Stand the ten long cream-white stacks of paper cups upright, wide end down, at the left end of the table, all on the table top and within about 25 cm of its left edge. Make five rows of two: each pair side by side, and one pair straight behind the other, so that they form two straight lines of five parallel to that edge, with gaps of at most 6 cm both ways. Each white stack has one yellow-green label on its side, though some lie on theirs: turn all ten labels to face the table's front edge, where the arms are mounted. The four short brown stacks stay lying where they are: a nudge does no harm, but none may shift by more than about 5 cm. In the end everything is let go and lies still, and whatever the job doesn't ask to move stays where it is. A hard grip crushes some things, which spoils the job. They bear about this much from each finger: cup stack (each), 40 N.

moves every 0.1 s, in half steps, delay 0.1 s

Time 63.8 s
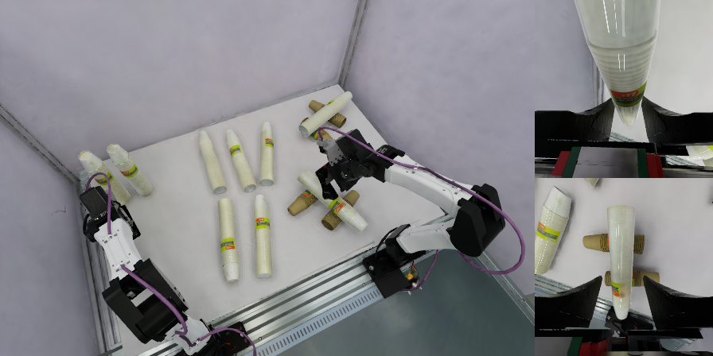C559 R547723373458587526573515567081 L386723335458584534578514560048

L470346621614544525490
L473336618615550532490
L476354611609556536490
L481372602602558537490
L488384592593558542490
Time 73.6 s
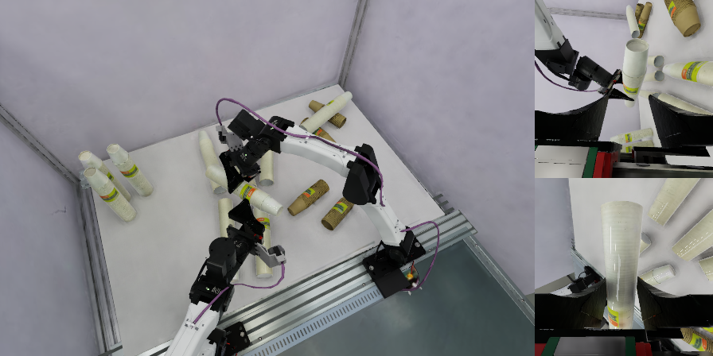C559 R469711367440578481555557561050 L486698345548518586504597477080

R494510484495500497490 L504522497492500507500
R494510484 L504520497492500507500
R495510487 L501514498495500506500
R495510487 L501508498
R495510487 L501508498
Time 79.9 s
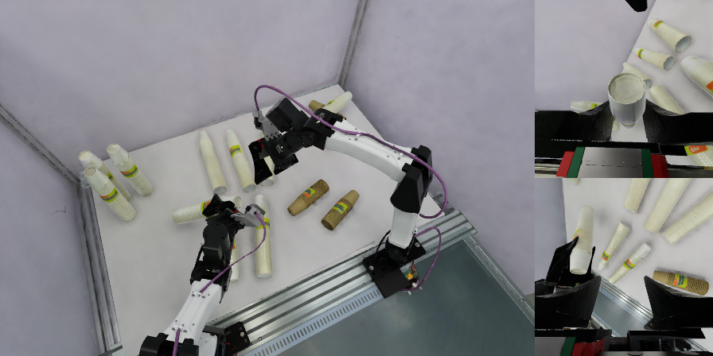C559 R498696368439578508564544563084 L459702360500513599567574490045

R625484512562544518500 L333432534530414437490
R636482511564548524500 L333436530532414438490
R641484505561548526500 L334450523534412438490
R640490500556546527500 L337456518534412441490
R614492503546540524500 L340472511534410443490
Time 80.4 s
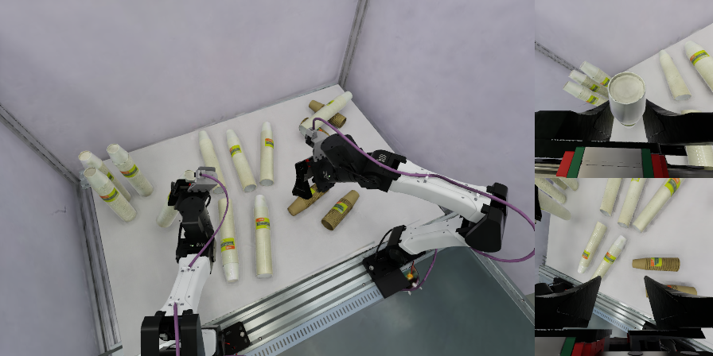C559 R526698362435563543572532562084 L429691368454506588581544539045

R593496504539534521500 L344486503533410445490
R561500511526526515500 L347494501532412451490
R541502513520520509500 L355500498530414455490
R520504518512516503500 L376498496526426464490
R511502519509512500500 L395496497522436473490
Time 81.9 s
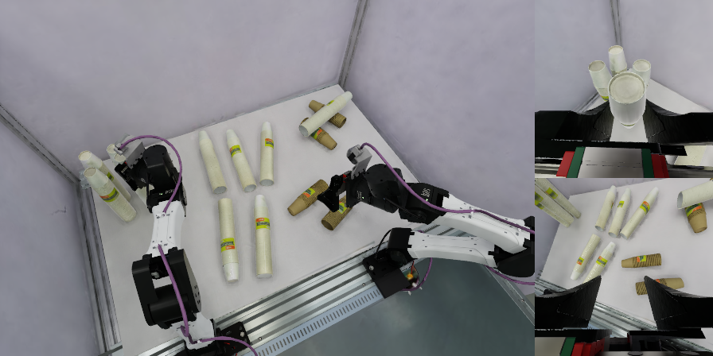C559 R538697360434547558574532559084 L394687375411513544545500589045

R506502516504508500500 L484496486497490501490
R505502513503508499500 L484496486499490502490
R502502510 L484496488499492502490
R503500508 L484496488499492502490
R503500508 L485496489499492502490
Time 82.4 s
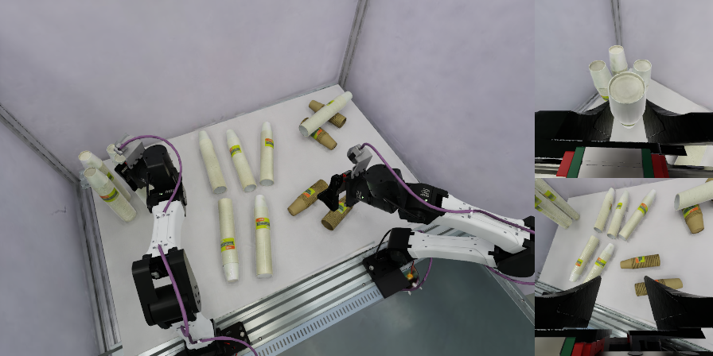C559 R538697361435546560575531558084 L394687375411513544545500590045

R503500508 L485496489499492502490
R501500507 L485496489500492500490
R503500508 L485496489500492500490
R503500508 L485496489499492502490
R503500508 L485496489499492502490
R501500507 L484496488499492502490
R503500508 L485496489499492502490
R501500507 L485496489500492500490
R503500508 L485496489500492500490
R502500505 L485496489499492502490
R503500508 L485496489497492501490
R503500508 L485496489499492502490
R503500508 L480508486496490500490
R502500505 L477522483494490499490
R502500505 L471532486494490499490
R501500507 L467542486494490499490
R503500508 L468550494496492500490
R503500508 L470556497497496501490
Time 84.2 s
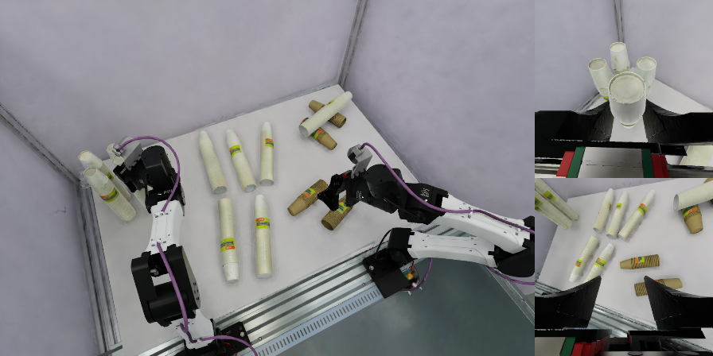C559 R538697361435546560576531558084 L391691375410515542542501591045

R503500508 L477558498
R502500505 L482556496
R502500505 L485542495
R502500505 L488530492
R503500508 L489518490499498502514
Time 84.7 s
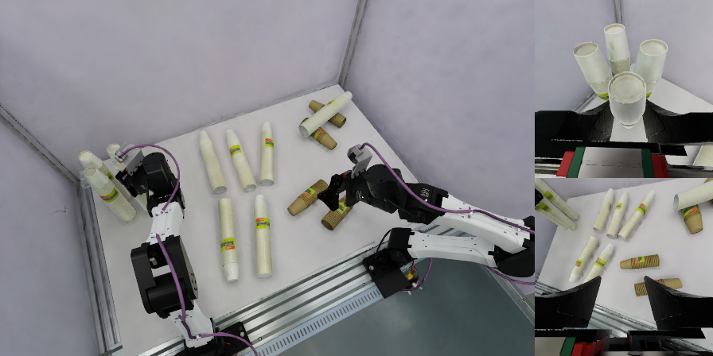C559 R538697361435546560576531558084 L389699376411515543543501590045

R503500508 L488516488497496501509
R503500508 L488516488496496500506
R502500505 L489518486496496500500
R502500505 L489520486494496499500
R502500505 L489522486494496499500
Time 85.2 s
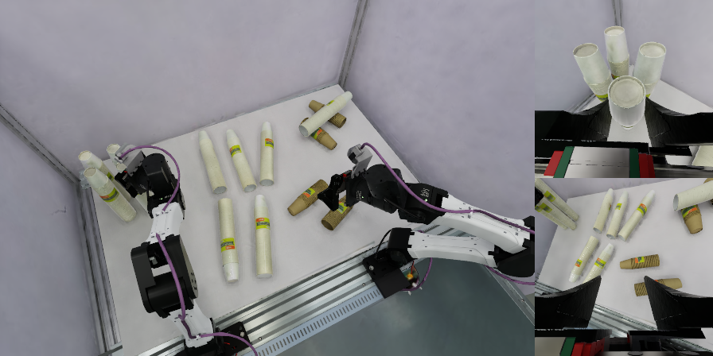C559 R538697361435546561576531557084 L389698376411513543543499590053

R502500505 L490524484492496498500
R502500505 L490524484492496498518
R502500505 L490524484492496498518
R502500505 L490524484492496498513
R502500505 L490524484492496498500
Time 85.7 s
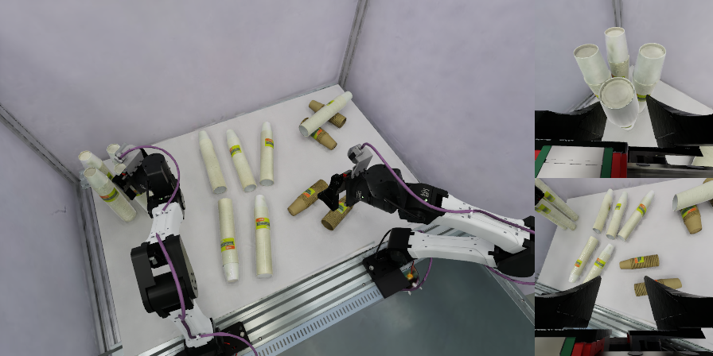C559 R539697361435546561576531557084 L389698376411513543543499590070

R502500505 L492522485492496498500
R500500504 L496518489494498499500
L500512496
L510498494497500501500
L518482491501498503500
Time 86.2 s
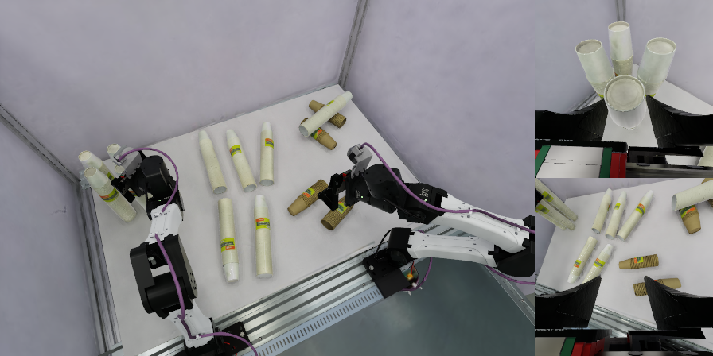C559 R539697361436546561577530557084 L388700375410514542542500591070

L531480481
L540476472505496503500
L564486457496496500500
L586492450486500498500
L615508448469510492500
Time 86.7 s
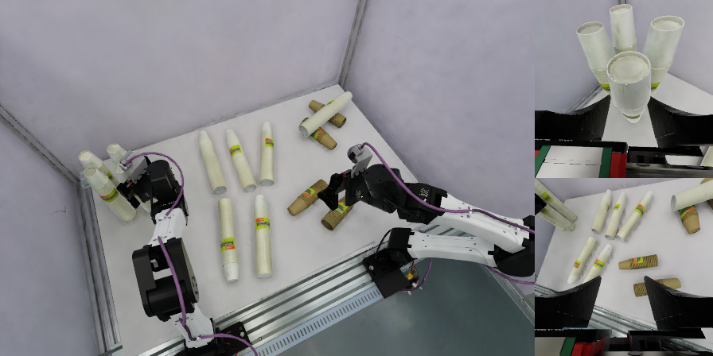C559 R539697362437546562577530556084 L394704370410517541542505591070

L634528446450520485500
L642540452439528480510
L643546455431534478510
L643560455424538473508
L646564458421542467500
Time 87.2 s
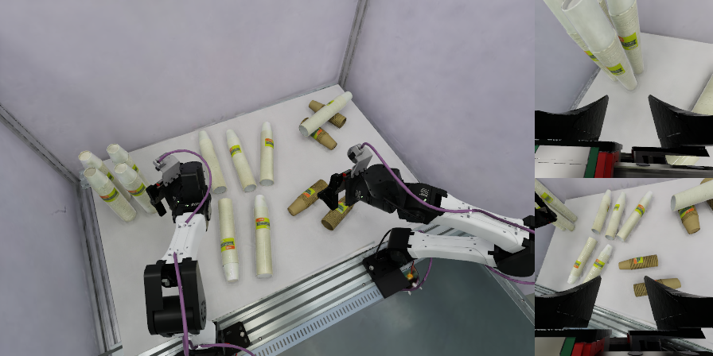C559 R539697362437546562577530556084 L420711365422541548560527575080

L656562455421544461500
L662568448420546458500
L670574439418546453500
L674570432417544450500
L677558429420538444500
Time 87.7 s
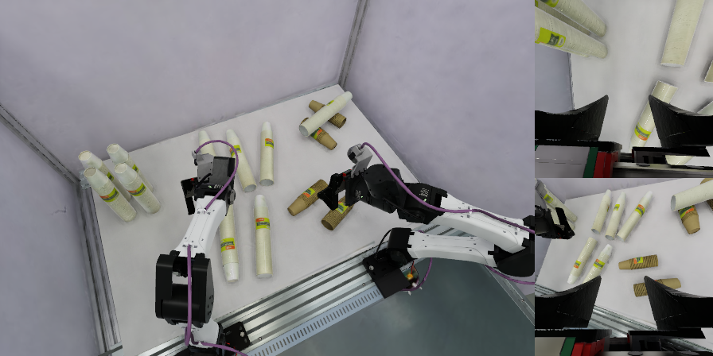C559 R539697362437546562577530556084 L450722362451576543586532540080

L678548427422536441500
L673542429425530443500
L665536432431526445500
L641530441442518455500
L618524447449514463500
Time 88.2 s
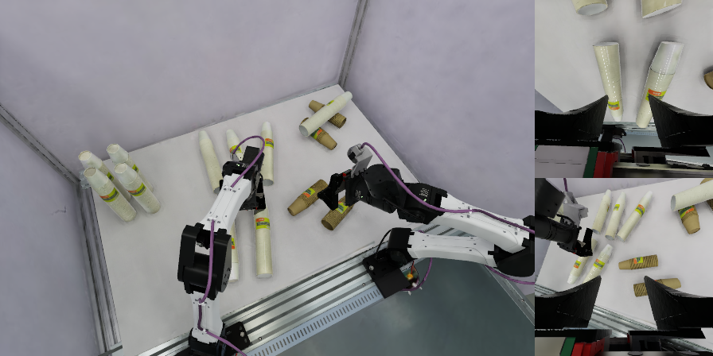C559 R539697362437546562577530556084 L481731357488598516599510512080

L580512458463508476500
L552502469475504484500
L529494472482502491500
L518488475486502496500
L513488477489502499500
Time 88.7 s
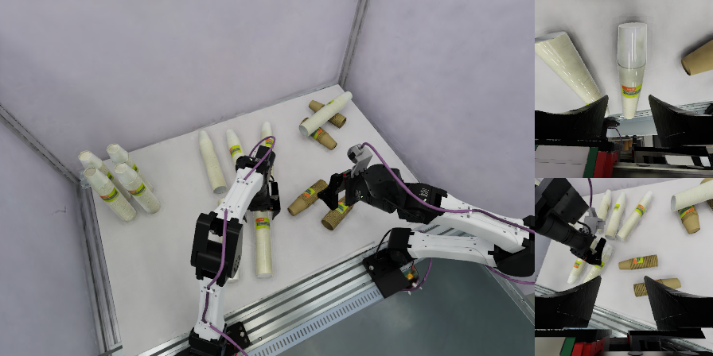C559 R539697362437546562577530556084 L491735355500600504600500509080

L510490478490502502500
L508492479490502502500
L508492479490502502500
L508492479492502503500
L507492481492502503500
L507492481492502503500
L508492479492502503500
L508492479492502503500
L508492479490502502500
L508492479490502502500
L508492479490502502500
L508490479492502503500
L507490481492502503500
L506492483492502503500
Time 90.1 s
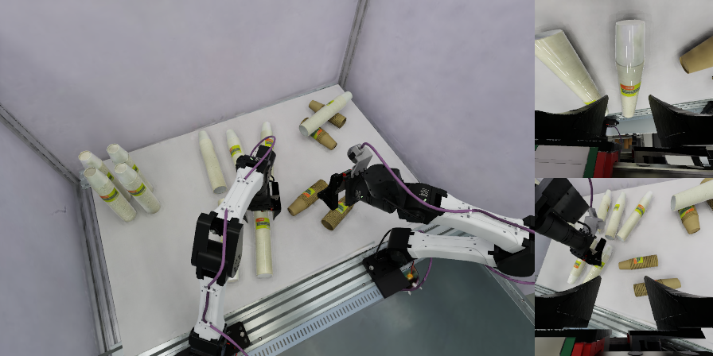C559 R539697362437546562577530556084 L492734355500600503600500509080

L505492485493502501500
L502494486495500502500
L503494484495500502500
L503494484495500502500
L503494484495502502500
L501494483494502504500
L501494483492502503500
L501494483492502503500
L506508483495502502500
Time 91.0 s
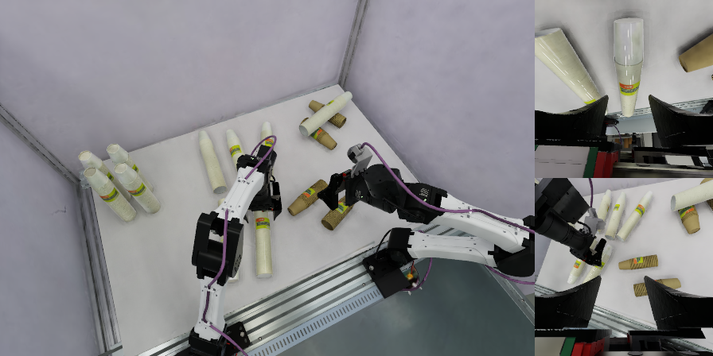C559 R539697362437546562577530556084 L492734355500600503600500509080

L510522483
R500500500502498501500 L513544477493504501500
L512564470490506502500
L508570469489504504500
L505572471489502504500
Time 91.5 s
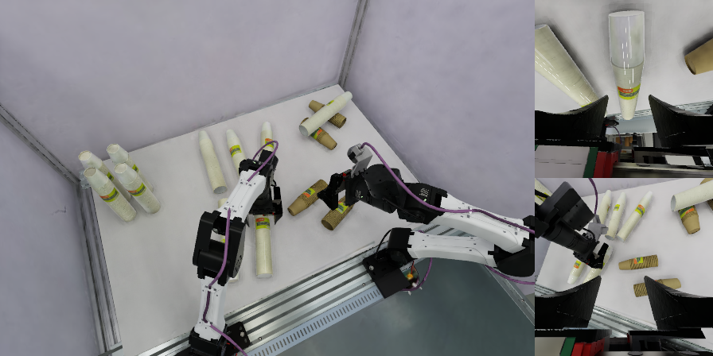C559 R539697362436546562577530556084 L492741352499600500600501507080

L502554477490502502500
L501538478492502503500
L501530483495502502486
R501506498 L501530483495502502486
R501508498 L501528483495502502472
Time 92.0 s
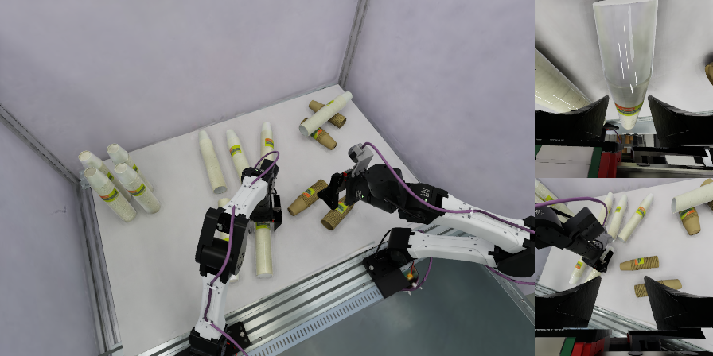C559 R538696362435545562576531557084 L492748350499600498600501507067

R503508499 L501524485495502502481
R503508499 L501516485495502502471
R503508499 L500510482494502504482
R502508501 L500510482494502504485
R502508501 L499510484494502504486
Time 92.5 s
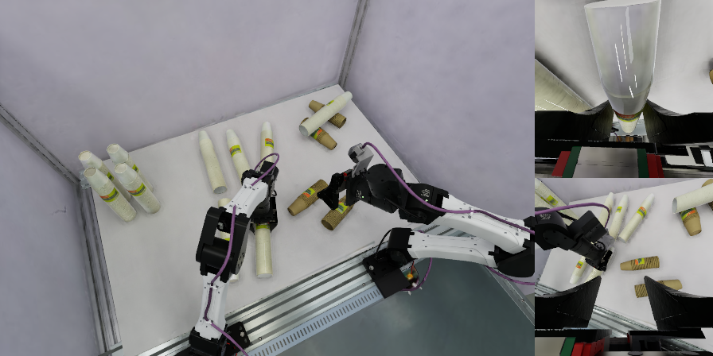C559 R538696361435544562576531557084 L493750350499600498600501507048

R489512499494502495500 L499482484495502502486
R476516500486502496500 L501454485496502503490
R453530496473504492500 L500432487497502501490
R434534489464506492500 L500412491500504500490
R408542479453508487500 L467382485510500494490
R393556469443508480500 L435360474517498488490
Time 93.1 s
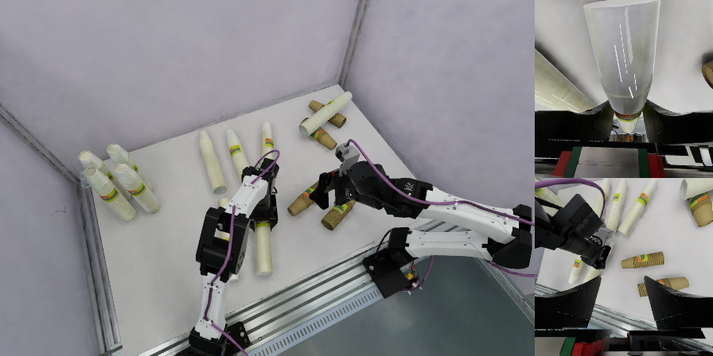C559 R530703361440557555579532552084 L493745351499600498600501507047

R382568464438510473500 L398340472530496483490
R382578460433512468500 L372338477541496484490
R385580452432514466495 L357358490553500485490
R386572451435516465495 L357380499562506490490
R389570450437516464500 L355396517580510496490
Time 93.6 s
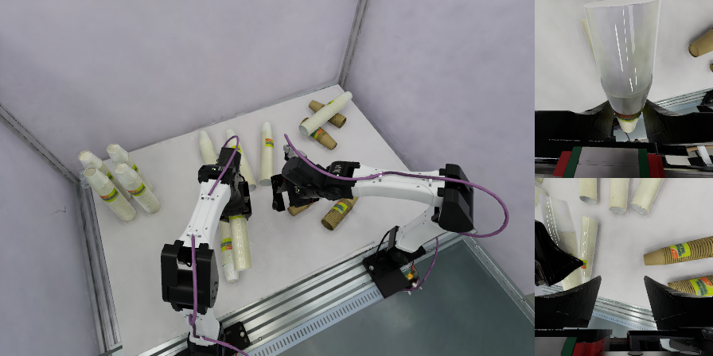C559 R502717357456584531587533536081 L469718349508597524598488514047

R396570449438514462500 L350400537593510500490
R409566448444514465500 L344398544607510508490
R420560449447514466500 L341392551614510516490
R432550452454512471500 L343394543616510526490
R437542455458512476500 L342390538615510532490
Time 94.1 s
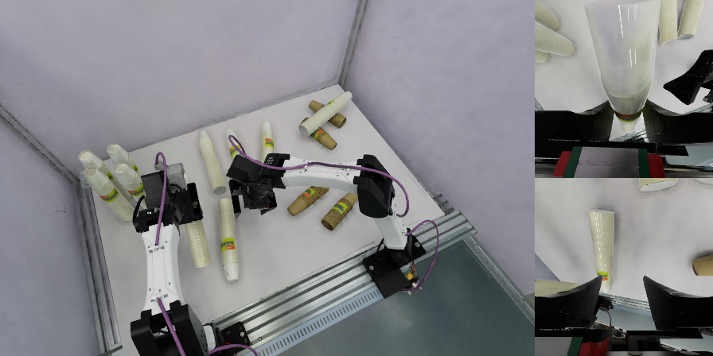C559 R475729353468595507593530522081 L436706350503572570597482514047

R456532462467510482500 L349402530607508535490
R470526466472508485500 L353410526597508537490
R492516470480506486500 L366414521589508540490
R499508475485504489500 L378412515581508543490
R513506477491504487500 L389430514569508541490
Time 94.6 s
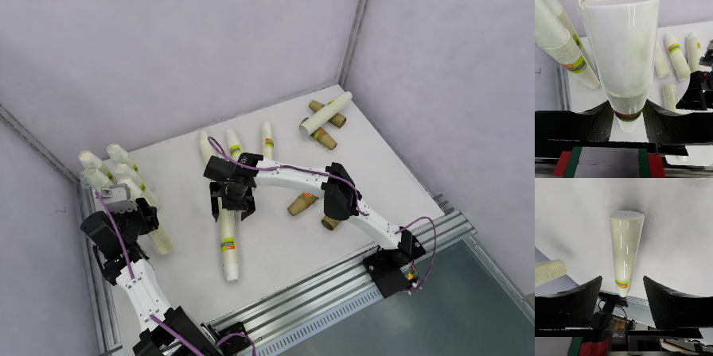C559 R463733352468595497594532515081 L405701350490531595598488515047

R519506478492504485500 L401442508560506537490
R523510480493502486500 L419454508549504532490
R525514481493502486500 L434466504539504525490
R525514481493502486500 L458468504530504521490
R525514481493502486500 L474472503521504517490
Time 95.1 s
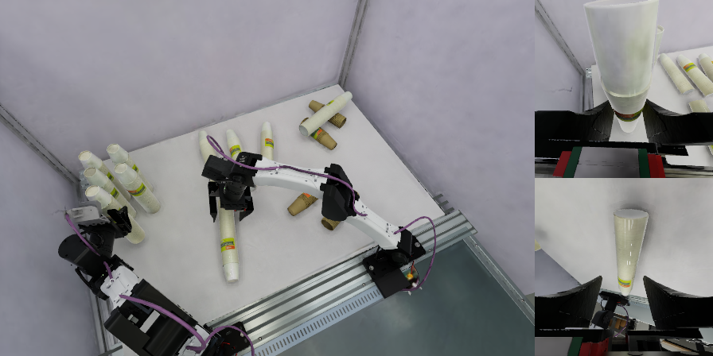C559 R462732352468595497593532515081 L387702350485508599599494515047

R525514481493502486500 L489468504516504514490
R525514481493502486500 L497466501512504512490
R525514481493502486500 L498470499510502511490
R524514482493502486500 L498474499508502511490
R519514487494502488500 L496476498506500510490
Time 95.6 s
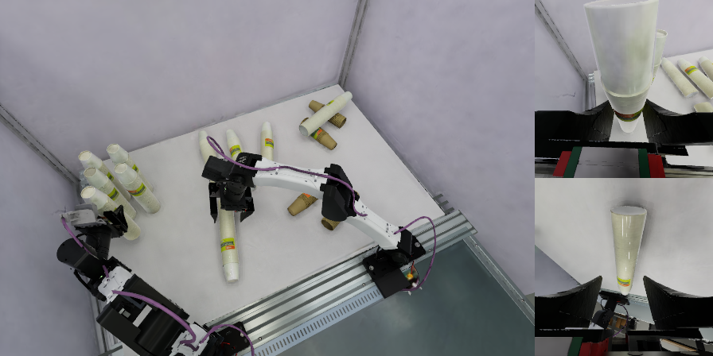C559 R464732350470595495594530514081 L386700351487503599599497514047

R514512493497502492500 L496480498507500508490
R507510499 L496480498506500507490
R507508499 L496480498506500507490
R507508499 L496482498506500507490
R507508499 L496482498506500507490
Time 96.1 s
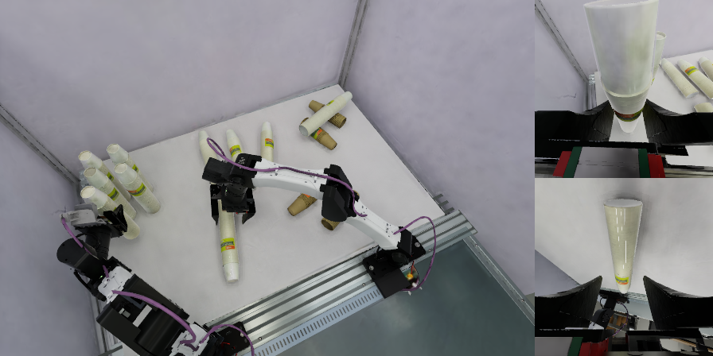C559 R465733349472596494595529513081 L386700351487503599599497513047

R507508499 L496482498506500507490
R507510499 L496482498506500507490
R507508499 L496482498506500507490
R504508500 L496484498506500507490
R504506500 L498488499504500506490
R503504499 L500492500
R503504499 L502496501
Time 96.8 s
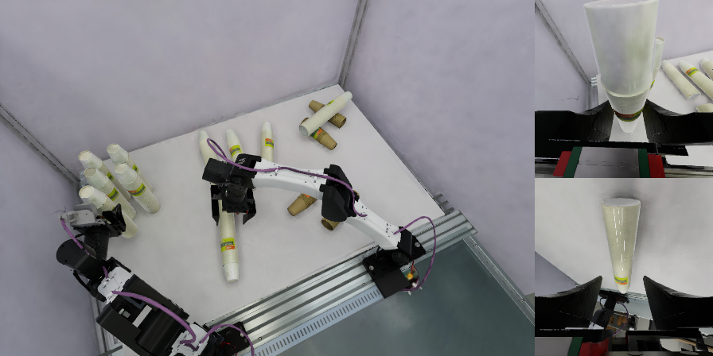C559 R465733349473596494595528513081 L385698351486500599599500514047

R502504501
R502504501
R502504501
R502504501
R502504501
R502504501
R502504501
R502504501
R493520501 L504508502498500499490
R486536502502500501500 L505518504
R483560499501500498500 L506534507497502496490
R480574495 L504550511
R485566495501498498500 L500564513495500496490
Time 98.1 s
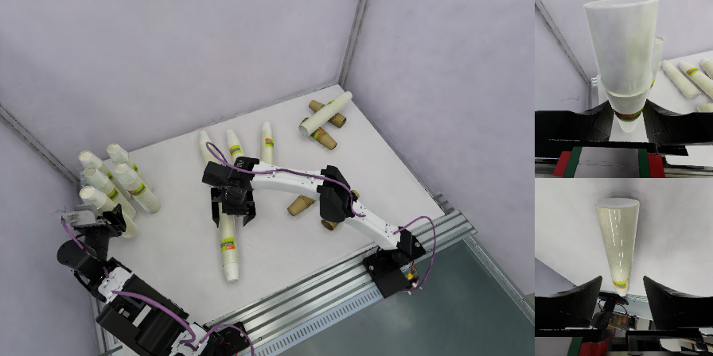C559 R465739348475597493596526513080 L385700351486500599599500514047

R488552497 L500568513495500497490
R483534503 L500558513
R484526506 L500548513
R482526505502500505486 L500536509
R485532504503500504486 L501528507
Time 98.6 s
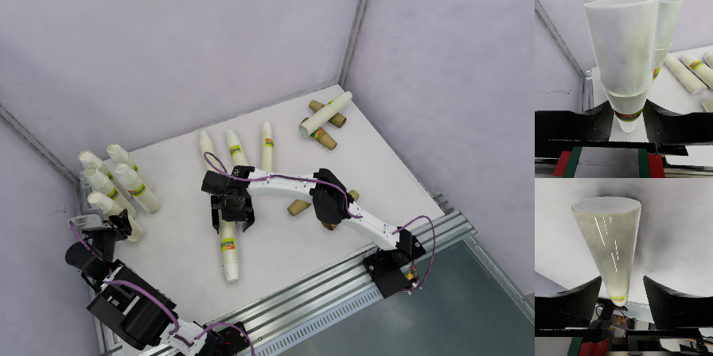C559 R464747347476597493596524513077 L385711352487503599599497513047

R488532503501500503472 L502520505498500504514
R492530503502500501481 L502520505497500501506
R496522505502500501470 L503520504496500500533
R498520504503500499481 L503520504496500498524
R498520504503500499483 L503522504495500497520
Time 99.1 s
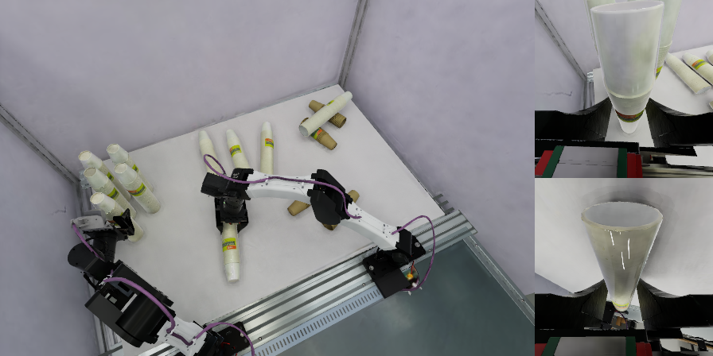C559 R463749347475597493596526513048 L385710353487501599599500513079

R498520504503500499485 L503522504
R498520504501500498486 L503524504495498496500
R498520504503500499486 L503524504495498496500
R498520504 L503524504495498496500
R498520504 L504514495496500498500
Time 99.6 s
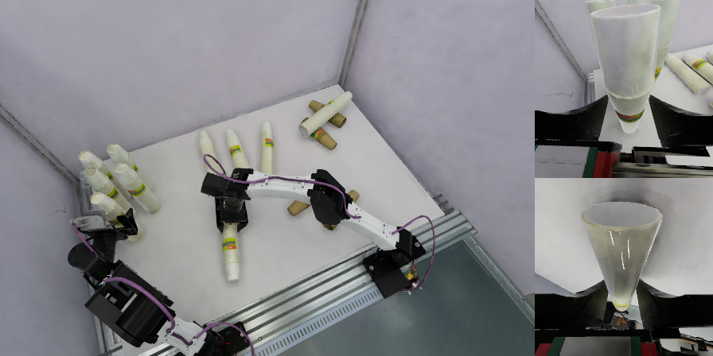C559 R463749347475597493596526513047 L385710353487500599599501513080

R498520504 L506504487498500499500
R502496505 L512504470497504501500
R505472504 L518502458499506502500
R481436517506512510490 L520518425491494478500
R456402532514524522490 L518534402485482453500
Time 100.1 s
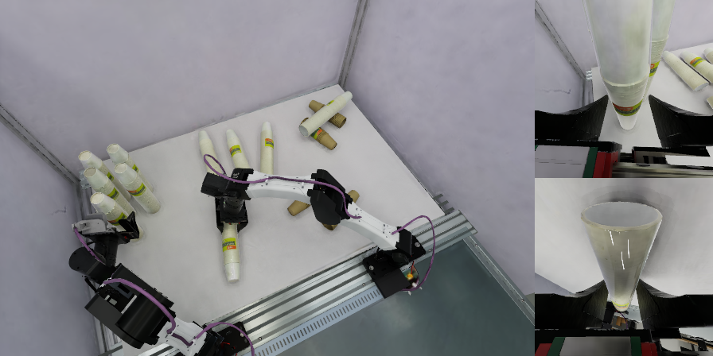C559 R463748347476597493596525513047 L386712348488501599599499512080

R438374546521546541490 L532518409480472431500
R434364555527562555490 L548504426478466416500
R444356562530572567490 L563486457478462410500
R437334572534574582490 L566480469477458407500
R429320584539574596490 L571496481474456401500
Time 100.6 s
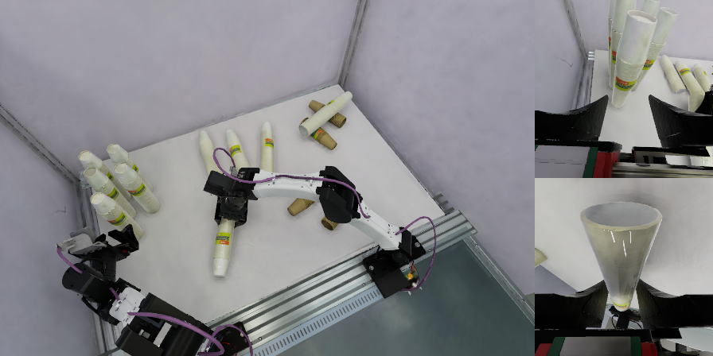C559 R460740353464592514592538488047 L392703335472513595590469531080

R428322592540574603490 L573504486469452397500
R440328593541572606490 L576498485466448398500
R453330590541570606490 L583492479465442401500
R464320585542568608490 L589490476461438404500
R474306583544568612490 L594490469459434405500
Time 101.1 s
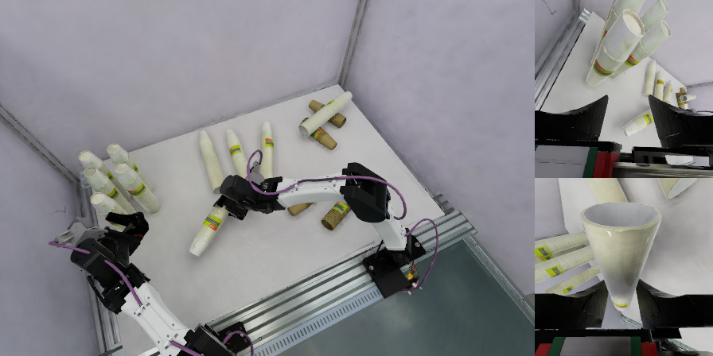C559 R457729365443566549561574471047 L407695337464541584555437554080

R483310574547566611490 L598498471451432408500
R494320568547564606490 L600508472445428410500
R503330555543560600490 L604510485444430416500
R512342545538554593490 L604516496442430422500
R515372534529546578490 L597518519448434433500
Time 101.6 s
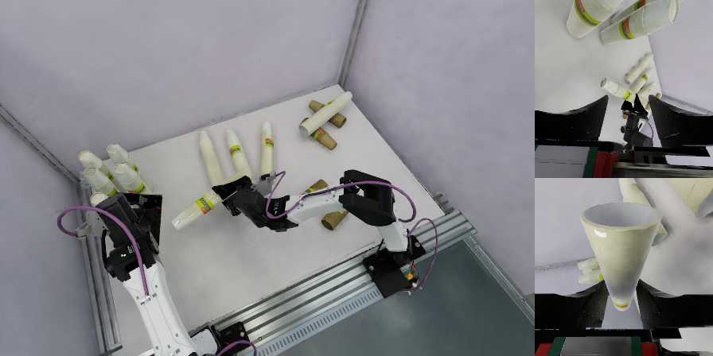C559 R455713372441523578514597482046 L427686342471572562504436577080

R517406526524538562490 L589514540456438444500
R516428518516526545490 L571522547462448458500
R511440514513518533490 L557530549469456468500
R510444511509512524490 L533530529474466479500
R508448511507510519490 L519522516479476488500
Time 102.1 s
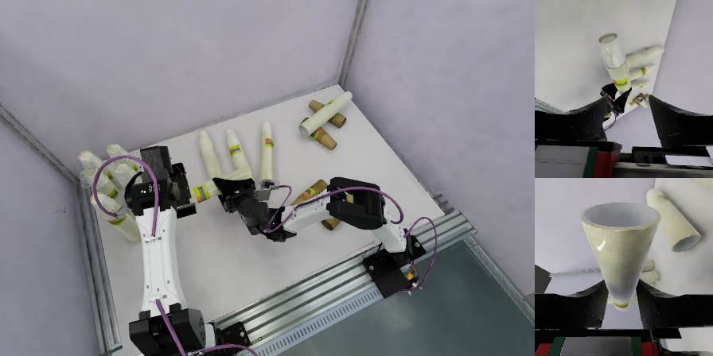C559 R456707375449505586491599490046 L442687358481588544470452582080

R506456507506508516490 L507516494482484496500
R504460506505506513490 L501510485485490499500
R504460506505504513490 L500512478486494502500
R502462505506504512490 L500512478486496502500
R503462504506504512490 L500512478486498502500
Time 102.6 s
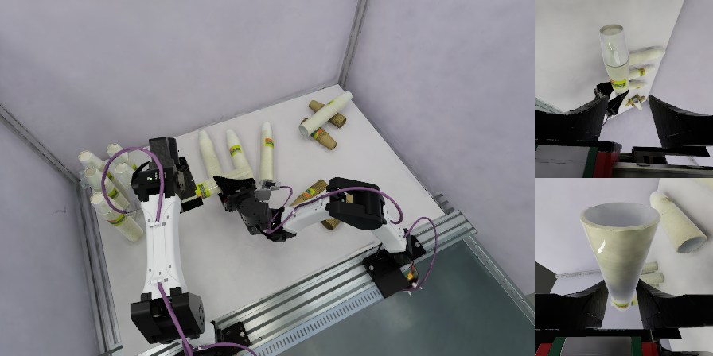C559 R457706375450503587490599490046 L443688360481589542463454581080

R502462505504504511490 L500512478486498502500
R502464505504504511490 L500512478486498502500
R502464505504504511490 L501512478488498503500
R502464505504504511490 L500512480488498503500
R502464505504504511490 L500512480488498503500
R502464505504504511490 L499512479488498503500
R503466504504502511490 L499512479488498503500
R501468503504502511490 L500512480488498503500
